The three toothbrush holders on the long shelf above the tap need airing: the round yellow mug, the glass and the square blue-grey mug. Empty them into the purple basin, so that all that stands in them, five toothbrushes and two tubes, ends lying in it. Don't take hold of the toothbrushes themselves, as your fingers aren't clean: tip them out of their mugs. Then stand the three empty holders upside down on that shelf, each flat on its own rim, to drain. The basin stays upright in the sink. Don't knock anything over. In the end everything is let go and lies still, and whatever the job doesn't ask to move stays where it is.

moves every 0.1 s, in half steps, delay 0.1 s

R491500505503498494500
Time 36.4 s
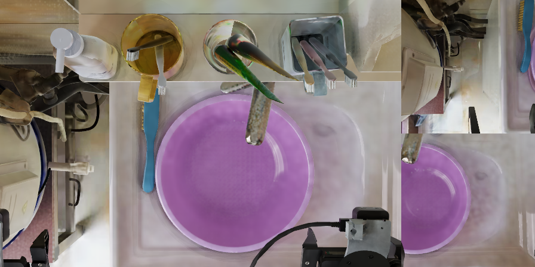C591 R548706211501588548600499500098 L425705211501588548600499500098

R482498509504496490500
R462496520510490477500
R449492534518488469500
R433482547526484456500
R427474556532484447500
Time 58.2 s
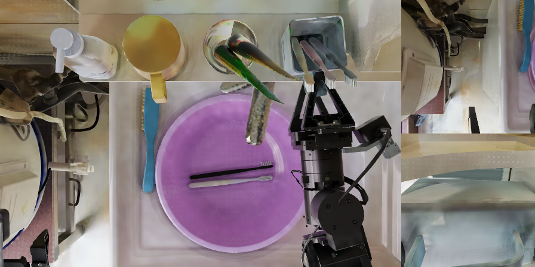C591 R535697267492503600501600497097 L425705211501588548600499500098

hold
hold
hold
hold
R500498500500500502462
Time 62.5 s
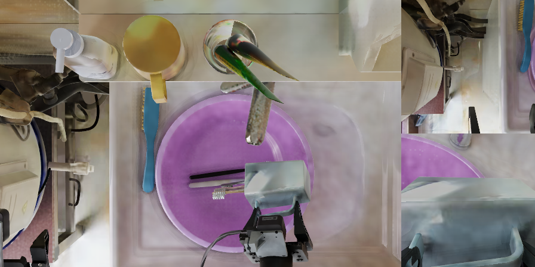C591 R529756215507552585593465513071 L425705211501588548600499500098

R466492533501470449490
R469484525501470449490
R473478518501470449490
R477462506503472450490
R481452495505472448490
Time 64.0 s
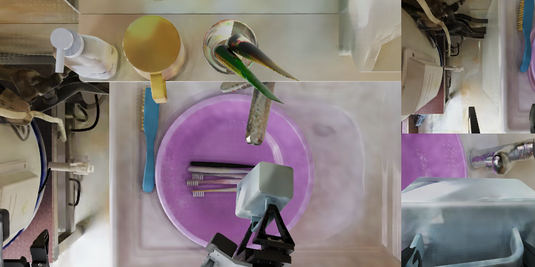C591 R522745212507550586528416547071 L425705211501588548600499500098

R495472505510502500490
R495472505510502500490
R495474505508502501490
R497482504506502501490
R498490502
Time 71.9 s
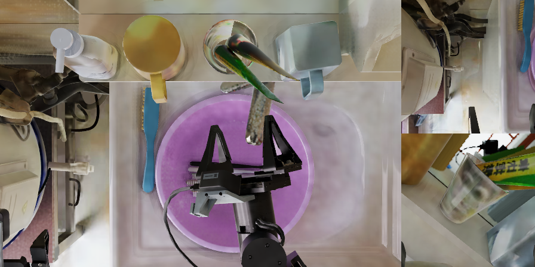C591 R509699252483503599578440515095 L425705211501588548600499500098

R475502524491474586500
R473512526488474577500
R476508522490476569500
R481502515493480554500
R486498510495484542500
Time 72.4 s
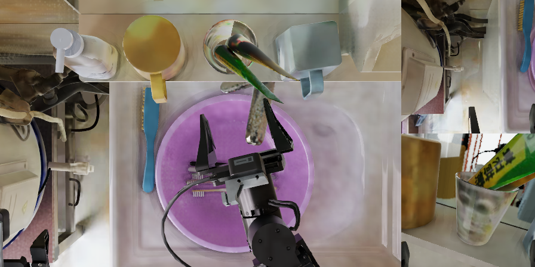C591 R506699257473495596595483525091 L425705211501588548600499500098

R489494504497488526500
R494494501497492516500
R496494501498494510500
R498492502501496506500
R498492502
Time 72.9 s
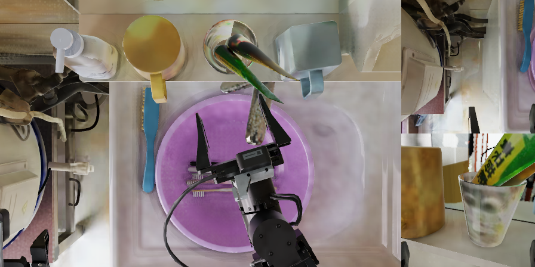C591 R505700258470494595595496530091 L425705211501588548600499500098

R500492502
R500492502
R498492502
R498492500
R500492500
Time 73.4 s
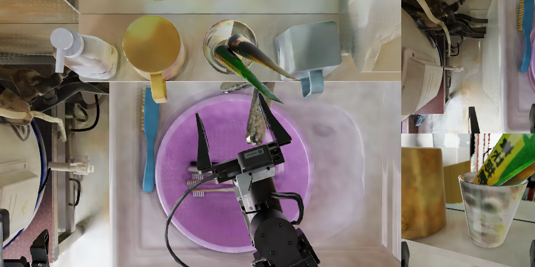C591 R505700258469494595595497531091 L425705211501588548600499500098

R500492500
R500492500
R500494500
R500494500
R500494500
R500494500
R500494500
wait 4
R501498504504502503500
R501496508507504505500
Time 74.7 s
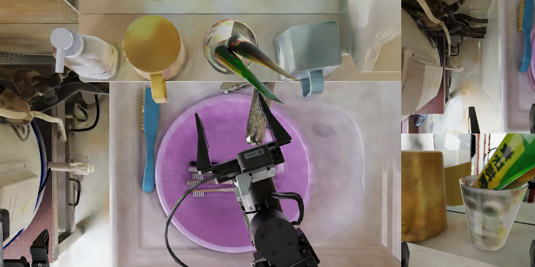C591 R504699258469492595595498531091 L425705211501588548600499500098

R500498520515508509500
R501502531519512509500
R504508537523516508500
R505508540523518506500
R505508543522522504500
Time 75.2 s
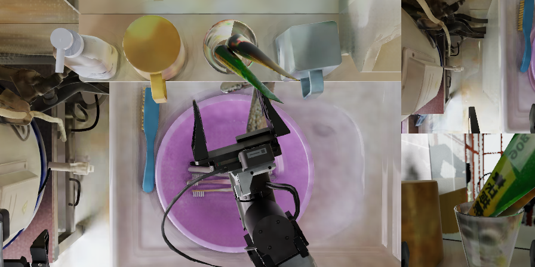C591 R504695263474473593596502527091 L425705211501588548600499500098

R506506548520524501500
R508506556513528498500
R508510560505530497500
R511508555501530496500
R512508547499530494500
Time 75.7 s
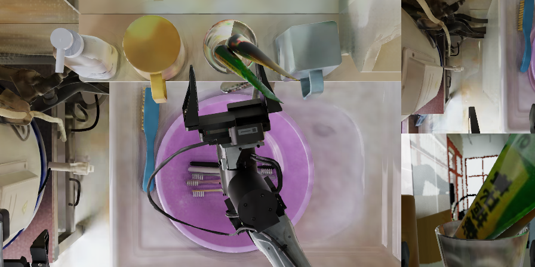C591 R503693274488460591599503514091 L425705211501588548600499500098

R511510532499524492500
R508514524497520491500
R505518515495512491500
R503516509495508493500
R501516504497506495500
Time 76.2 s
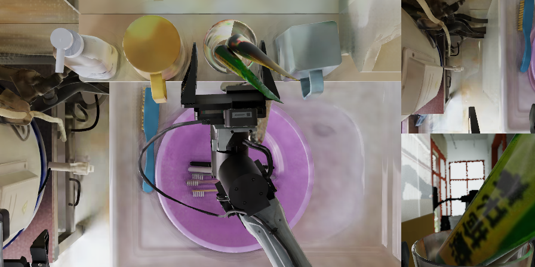C591 R505693279497458591600502504091 L425705211501588548600499500098

R501516504497504495500
R501516504497504495500
R499516504497504495500
R499514504497504495500
R499512504
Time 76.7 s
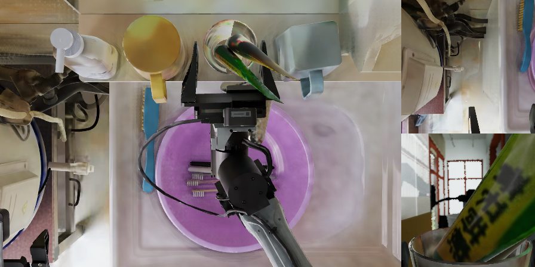C591 R505694279498459591600500502091 L425705211501588548600499500098

R500506502
R498502500
hold
hold
R498500500500498500465
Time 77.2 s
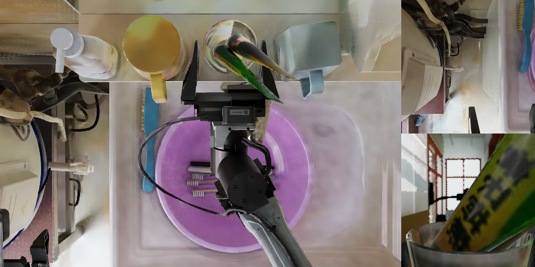C591 R505695279499460591600499501091 L425705211501588548600499500098

R500500500500498500465
R498500500500498500484
R500500500500500500484
R498500500500500500484
R500494498
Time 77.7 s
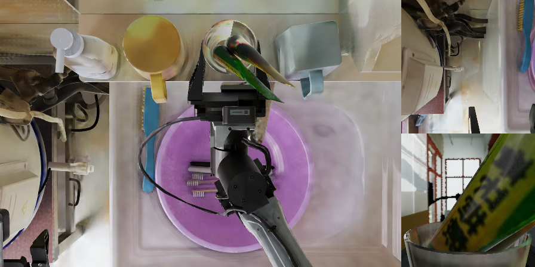C591 R505695279499460591600499500073 L425705211501588548600499500098

R500488498
R501480480
R500470464
R505470428
R505470393
R502476372500502502490
R505482367499502504490
R507502367490504512490
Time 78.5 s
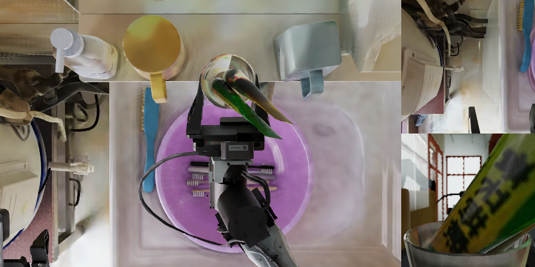C591 R504695265499462592600499501073 L425705211501588548600499500098

R509522368482504521490
R511528366478506535490
R518532365474506544490
R523538368473508548490
R527544371473510552490
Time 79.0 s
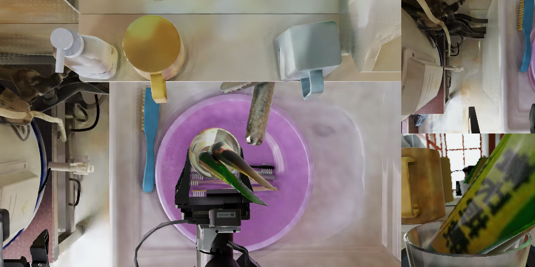C591 R500707239500480598600506501073 L425705211501588548600499500098

R527550379470512556490
R528552387470512558490
R531550414470516566490
R533546439473518574490
R529540462473520585490
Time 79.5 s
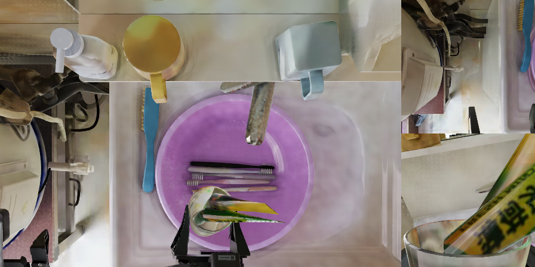C591 R500727217504512599599515494073 L425705211501588548600499500098

R512526478475520595490
R498516486476518599490 L506500501502504498500
R490524488473516597490 L510502502505506497500
R488538488469514586490 L525504506509514494500
R486544487466514579490 L537504507514522490500
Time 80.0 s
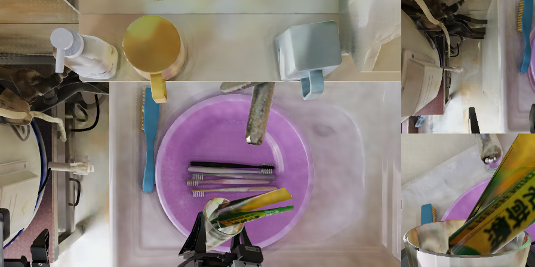C591 R503743210505540591587543477073 L425705212502588548600498499098

R488550488463514573490 L554504505519532485500
R490560486460512566490 L566502506524540482500
R498562487457508557490 L576504507526544480494
R506566489456506551490 L580504508526546478494
R511546498457506549490 L582504506524548478495
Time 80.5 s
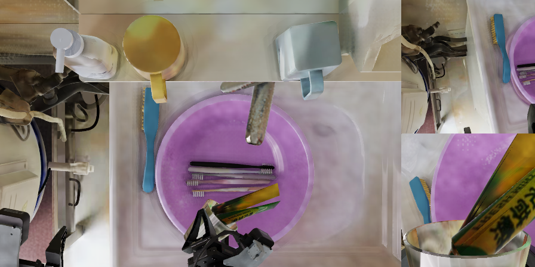C591 R501756208491563577564563456073 L434707215518579559598492481094

R511530504459504548490 L582504504524548478500
R511516508461502548490 L582504504524548478500
R511510506463498546490 L583502502524550478500
R508506503463498546490 L581502500526550478500
R506504503463496546490 L582500498527550476500
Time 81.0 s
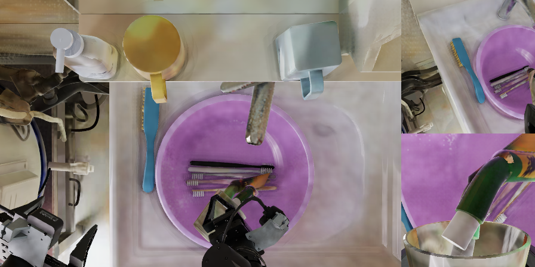C591 R506765212476578557545561435073 L447709219543565562587487453091

R502500500461496548490 L582500496527548476494
R502498500461496546490 L582498496525548476494
R496486497459496546490 L580500494524548478495
R492472499460496544490 L578502493522548478500
R490458500462498544490 L576508493520548477500
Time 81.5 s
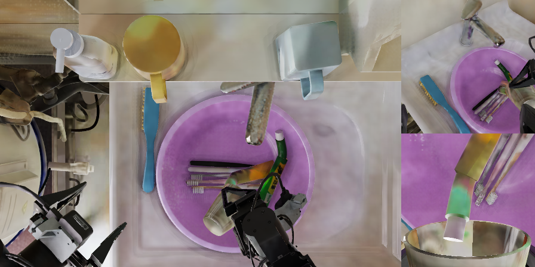C591 R509766213455582536529551419073 L460709222567546558569490429083

R487448502463498546490 L576512495518548477500
R485436505465498547490 L574514493518548477500
R483424507467498547490 L572514492518548479500
R480400519472496546490 L571514490516548478494
R481380529474496544490 L571514490516548478494
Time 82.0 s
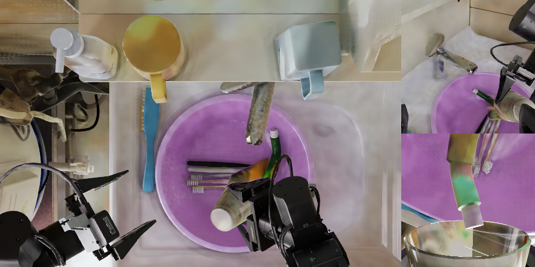C591 R510759214439577516516532407073 L474710225585527544546499411081

R481362539479496541490 L569516488514548480495
R482354544481496539490 L567518487512548480500
R484358544483496538490 L559518486509544481500
R484364542485496538490 L551520485503540484500
R487390530490496533490 L537518484496530489500
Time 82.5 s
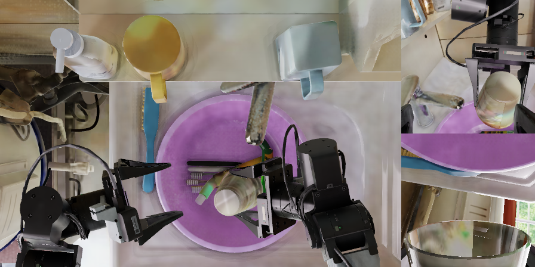C591 R509736223426567503510515402073 L487711227597511522521515403075

R488414522495496528490 L527516484494524491500
R490444508499496520490 L515510486493516495500
R492464501499496516490 L509512485488510498500
R494474497500498512490 L506512489488508498500
R496476497500498510490 L506510491490506498500
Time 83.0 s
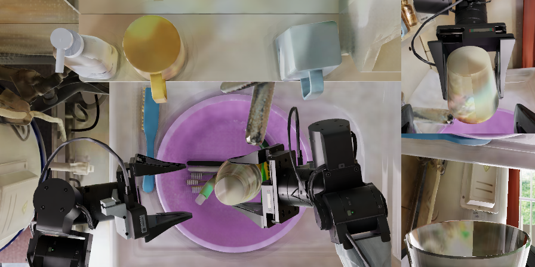C591 R507725227420560500509512401073 L490711226599506513512516402075

R496476497500498510490 L506510491492506499500
R496478497502498511490 L505512493492504499500
R498482498503498509490 L503512494494504499500
R498488498 L501510496494502499500
R498490498 L500504498
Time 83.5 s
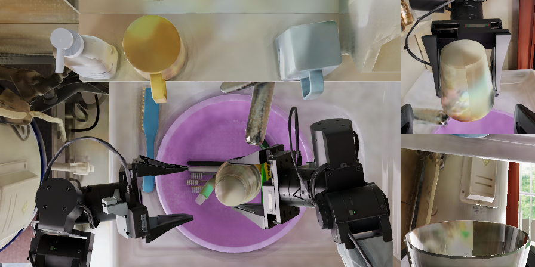C591 R507724227418557499509511401073 L491713225599506510510513401075

R500494498
R500494498
R500496498
R500496500
R500496500
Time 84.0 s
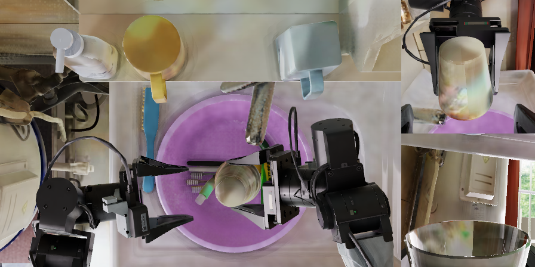C591 R507723227417556499509512401073 L491713225599506510509512401075

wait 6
L510496502
L522494504496500497500
L543488508493500495500
L557490512485498493500
L564498517483496495500
L561500521482492497500
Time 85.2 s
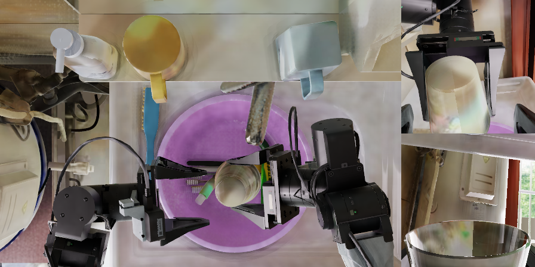C591 R507723227417556499509512401073 L499711223600502505504514401075

L550496525488490498500
L542486526496490499500
L528480523500492498500
L521478518504494499500
L511478516504494499500
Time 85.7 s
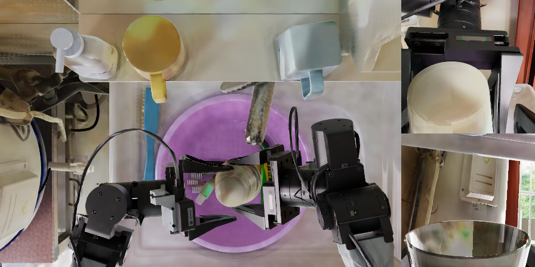C591 R507723227417556499509512401073 L508713225600503507506506400075

L508478514504496499500
L506478513
L504478513
L504478513
L504480513
L502484511
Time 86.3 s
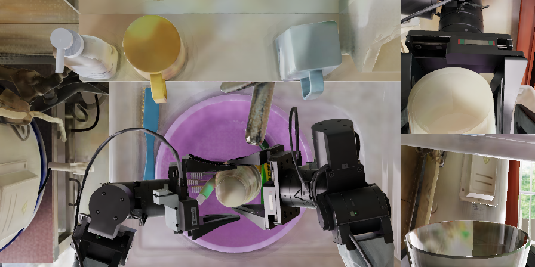C591 R507723227417556499509512401073 L509712225600502507507507400075

L501492508
L501496506
L499500504
hold
hold
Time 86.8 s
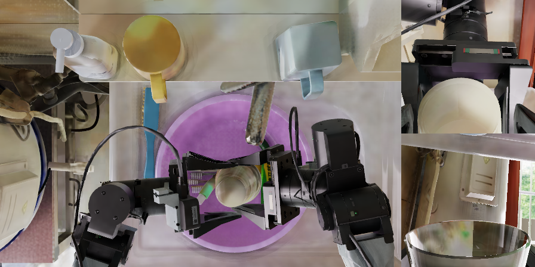C591 R507723227417556499509512401073 L510711226600502508508508401075

hold
L500500500500500500464
L500500500500500500464
L500500500500500500483
L500500500500500500483
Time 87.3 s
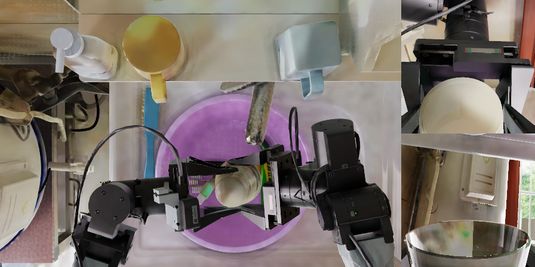C591 R507723227417556499509512401073 L509711227600502508508508401057

L500500500500500500483
R500500500500500500520
R500500500500500500520
R502502500500500500514
R502508498 L498496498
R502510500 L498494498
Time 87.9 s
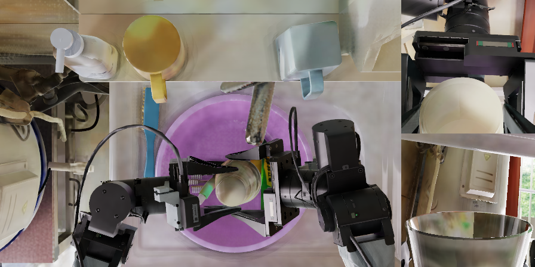C591 R507722227416555499509513401091 L510711227600502508508507401057

R502510500 L498494498
R512504500 L500496498
R520498500 L498496498
R541484499501500496500 L498496498
R559474500505500495500 L500496498
R573472489519498487500 L500492500500496500490
R581476478526496480500 L500488502500492502490
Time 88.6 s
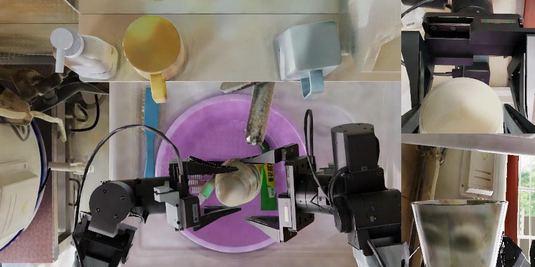C591 R513717225417556500507510401091 L510711227600503508508507401057

R585484454538494468500 L499478506495480505490
R586484440550494460500 L501460508499468506490
R587498422553494452500 L500436514503456509490
R588516416548496447500 L498428522502446511490
R584528427539496450500 L496426534504440513490
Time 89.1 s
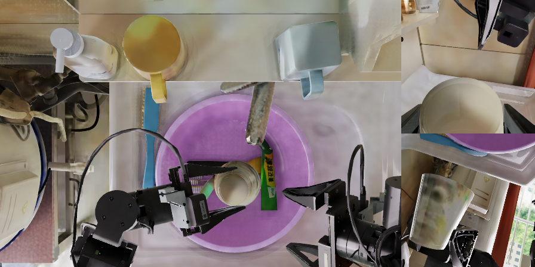C591 R529709213429568518511536407091 L510710227597512523524496403057

R577532441533496451500 L493424541504434513490
R562534460523496461500 L487430549502432511490
R547534474514496468500 L482434554503428509490
R530534489504496478500 L477442561503426505490
R521534498497498485500 L474446565506424503490
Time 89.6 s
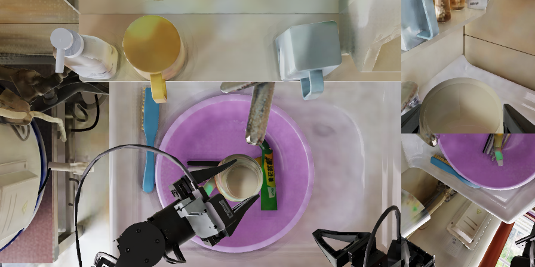C591 R540709202444575535521553418091 L512702233580524555557497418057

R516532503494498491500 L471452570506424499490
R514530502493500493500 L470462576504422499490
R512528502493500495500 L470480580500422500490
R510528502493500495500 L470488578500422500490
R508522503495500495500 L469484574502422498490
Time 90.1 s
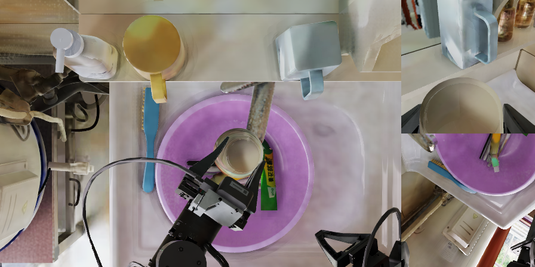C591 R541710202447577535523553418091 L511695244549524584586501449057

R506516503 L467478569504424499490
R503510505 L467478559504430499490
R501506504 L469478551504436499490
R500504502 L471482538505450497490
L477484526505462497490
